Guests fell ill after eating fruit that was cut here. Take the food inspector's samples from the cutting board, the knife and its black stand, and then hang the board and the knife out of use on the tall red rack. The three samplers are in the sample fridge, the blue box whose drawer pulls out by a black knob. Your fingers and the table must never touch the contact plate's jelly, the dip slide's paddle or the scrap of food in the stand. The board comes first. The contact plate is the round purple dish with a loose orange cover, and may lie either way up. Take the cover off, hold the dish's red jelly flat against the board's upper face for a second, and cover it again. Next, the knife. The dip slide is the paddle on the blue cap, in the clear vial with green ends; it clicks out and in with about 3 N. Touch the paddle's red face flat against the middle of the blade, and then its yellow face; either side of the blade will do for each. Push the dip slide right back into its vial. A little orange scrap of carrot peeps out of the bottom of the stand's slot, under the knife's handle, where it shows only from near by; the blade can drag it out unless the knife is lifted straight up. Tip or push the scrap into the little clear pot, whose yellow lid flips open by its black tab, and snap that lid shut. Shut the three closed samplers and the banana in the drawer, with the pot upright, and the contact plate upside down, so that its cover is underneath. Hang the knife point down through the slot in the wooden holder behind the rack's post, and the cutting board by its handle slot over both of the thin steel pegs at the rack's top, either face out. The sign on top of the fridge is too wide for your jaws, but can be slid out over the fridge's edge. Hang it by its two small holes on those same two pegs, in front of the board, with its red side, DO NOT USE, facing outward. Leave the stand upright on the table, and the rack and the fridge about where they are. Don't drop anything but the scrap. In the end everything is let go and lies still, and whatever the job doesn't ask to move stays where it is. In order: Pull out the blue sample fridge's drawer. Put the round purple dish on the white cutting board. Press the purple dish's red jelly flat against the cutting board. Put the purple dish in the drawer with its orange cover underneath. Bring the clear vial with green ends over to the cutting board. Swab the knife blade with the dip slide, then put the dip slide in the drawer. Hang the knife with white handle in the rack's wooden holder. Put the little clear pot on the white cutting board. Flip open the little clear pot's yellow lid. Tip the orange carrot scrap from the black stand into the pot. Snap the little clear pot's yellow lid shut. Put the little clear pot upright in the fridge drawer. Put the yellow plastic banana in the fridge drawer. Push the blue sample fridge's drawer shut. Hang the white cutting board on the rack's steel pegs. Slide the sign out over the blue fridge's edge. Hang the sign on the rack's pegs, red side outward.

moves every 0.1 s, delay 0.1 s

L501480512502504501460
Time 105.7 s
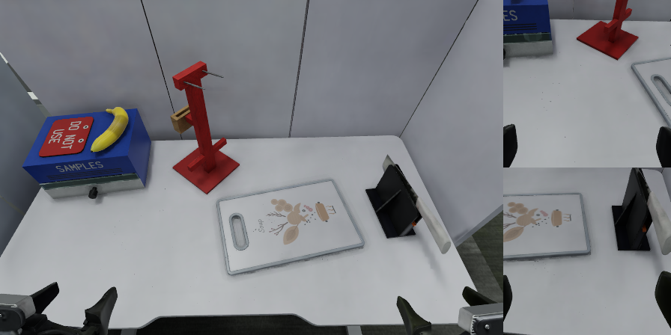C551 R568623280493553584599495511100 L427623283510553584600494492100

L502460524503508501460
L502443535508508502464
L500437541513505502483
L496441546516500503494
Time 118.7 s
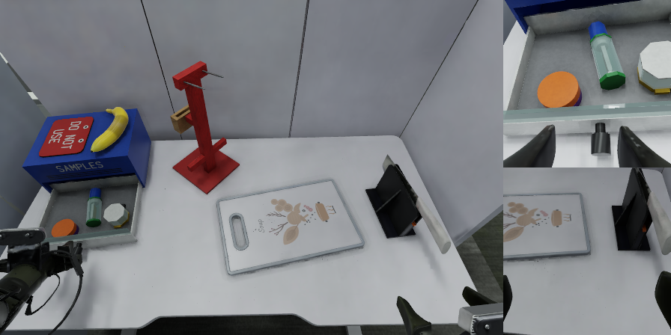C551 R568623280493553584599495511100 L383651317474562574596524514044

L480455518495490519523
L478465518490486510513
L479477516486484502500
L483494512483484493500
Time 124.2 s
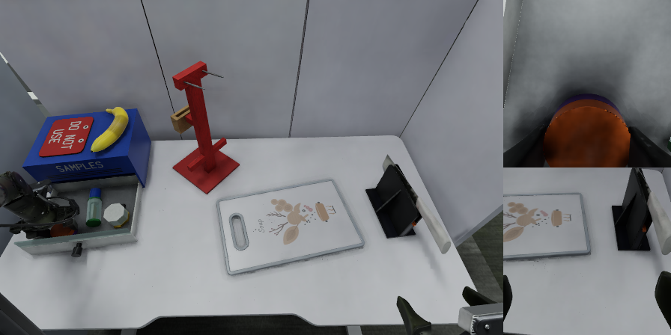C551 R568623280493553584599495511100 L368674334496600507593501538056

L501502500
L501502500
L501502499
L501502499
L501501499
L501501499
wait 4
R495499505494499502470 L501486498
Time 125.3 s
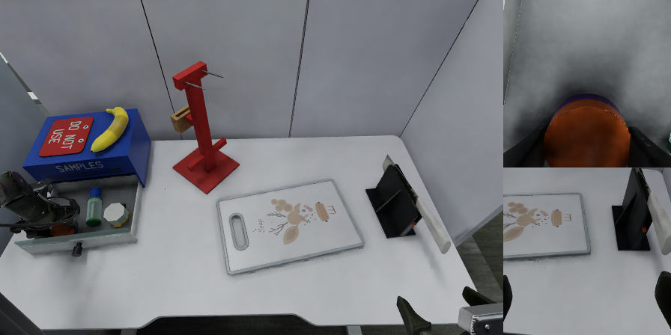C551 R568623280493553584599495511100 L368674334496600507593501537056

R490497509489498505470 L502471497
R488496511487497506482 L501463498
R486494513486498507500 L505452500503500500490
R484494514486498508500 L508446503506500500490
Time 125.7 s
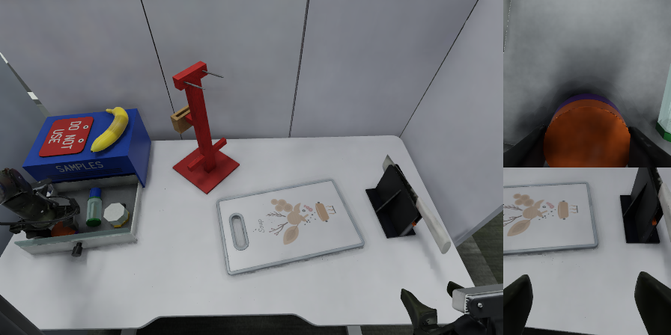C551 R566623283490562578599500513070 L371671332499600504593499537056

R483494515486498509500 L513445502508501499490
R482494515486498510500 L521451502510502497490
R481495515486498510500 L529457503511502496490
R481494516487498511500 L535463502512503494490
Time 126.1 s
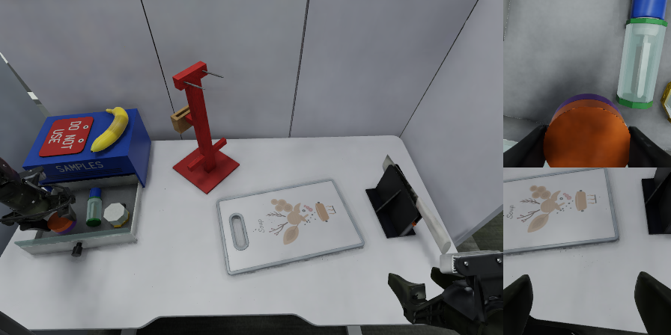C551 R560621288480572566598514514070 L378657333505599512593491537056

R486496511490499508500 L525472501509502496490
R485495511491499509500 L525473501510503496490
R483494513490500510500 L528471501511503495490
R479493516489500512500 L534468501512504494490
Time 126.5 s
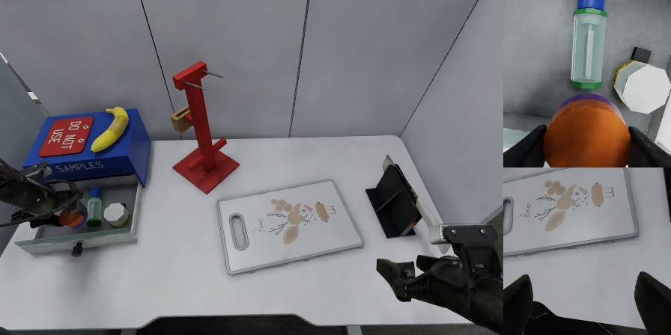C551 R556619292474576560596523513070 L387652333512598519592482534056

R484495511491500510500 L525472502510503496490
R483494512492500510500 L526472501510504496490
R482493514492500511500 L529471501511504496490
R479492517490500513500 L536468500513505494490
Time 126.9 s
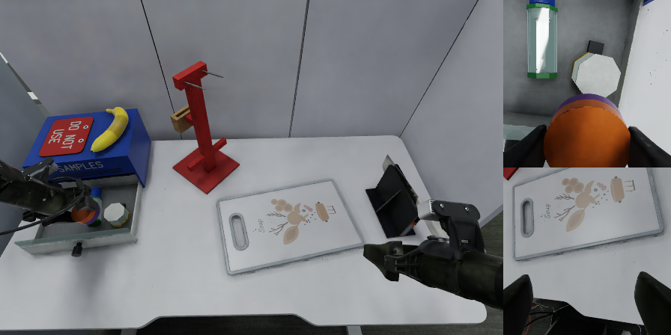C551 R551617297465578552593535510070 L397647333520594527592472529056

R484494512492500510500 L526473501511504496490
R484493512492501511500 L527473501511505496490
R483492512492501512500 L530471501512505495490
R480491515491501514500 L536468500513506494490
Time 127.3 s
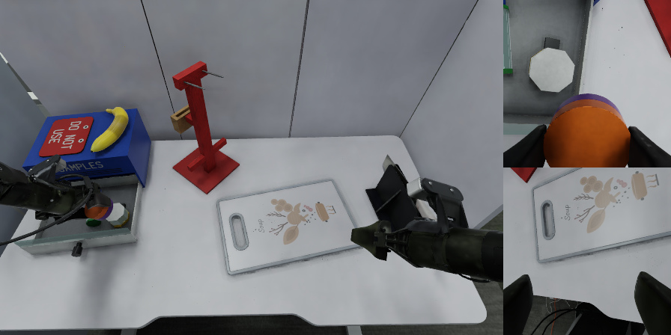C551 R545615302455577546588548506070 L409640333529589535590462522056

R485493511493501510500 L526473501511505496490
R485493511493501511500 L527473501511506495490
R483492512492501512500 L531472500511507494490
R480491514491501514500 L537468500513508493490
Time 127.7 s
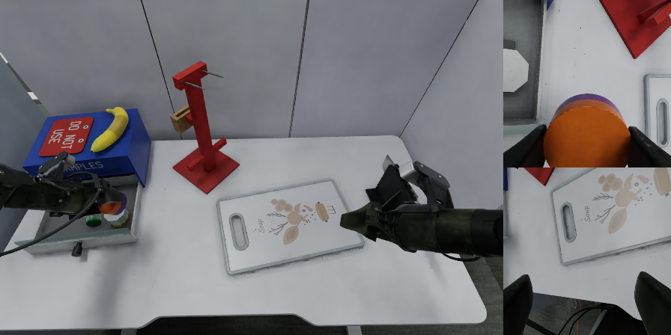C551 R541613306448575542582557502070 L418636333537584540588454514056

R485493510493501511500 L528473500511506495490
R485492510493501511500 L528473500511506494490
R483492511492501512500 L531471499511507493490
R481489513491501514500 L538468499512509492490
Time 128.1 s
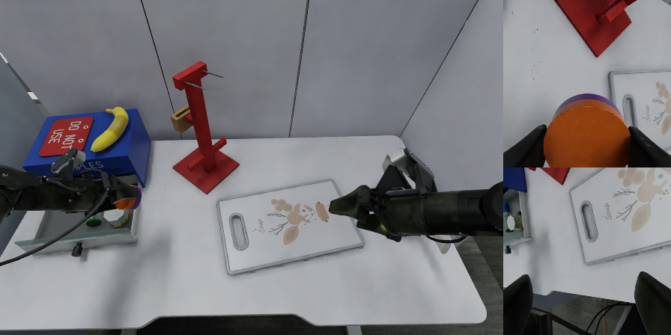C551 R535611311439570536574567494070 L430630333548575545583445504056

R485492509493500511500 L527473499510507495490
R485492508493500511500 L528473499510507494490
R484491509492500513500 L531471498510508493490
R481489511491501515500 L538468498511510491490
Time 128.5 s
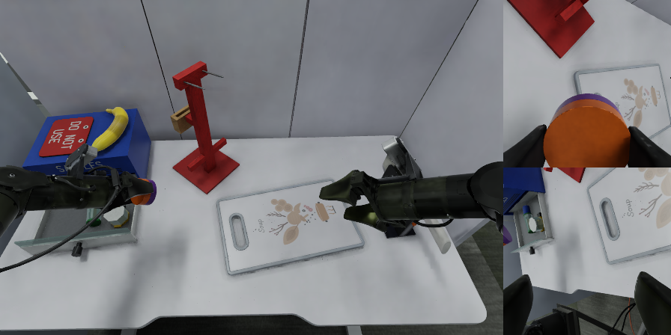C551 R531609314432566533566574488070 L439625333556569546579439495056

R480488511490501516500 L540466498511510490490
R481487511490501516500 L541465498511511489490
R481487510490500515500 L540466497511511489490
R481487510490500515500 L540465497511511489490
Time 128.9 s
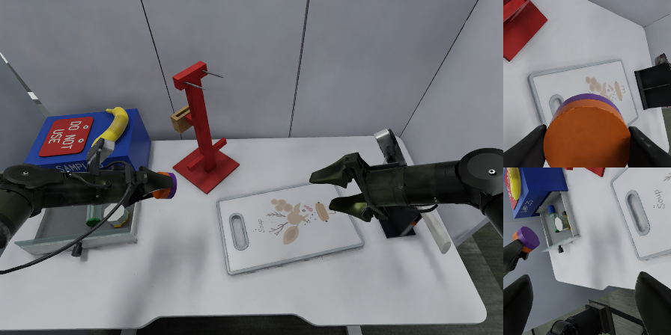C551 R526607319423557530553582479070 L452619332569558544570430483056

R482487509490500516500 L540465498510511488490
R482487507490500516500 L539466499509511488490
R482487506490500516500 L539465500509511488490
R482487506490500516500 L540464499508512488490
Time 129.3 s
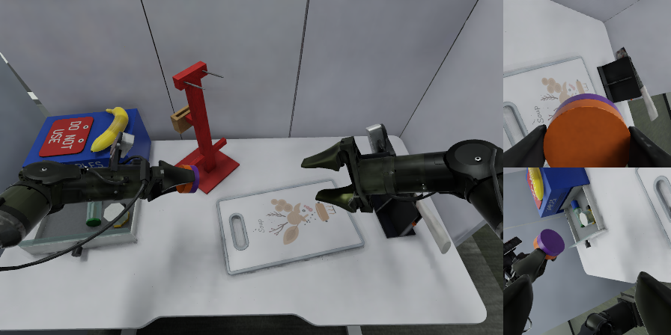C551 R520603323415546526537587468070 L467612332581544538556422471056

R482486506490500516500 L540464498508512487490
R483486505490499516500 L540464498508511487490
R484486504490499515500 L541463498508511486490
R485486504490499515500 L541463497508511486490
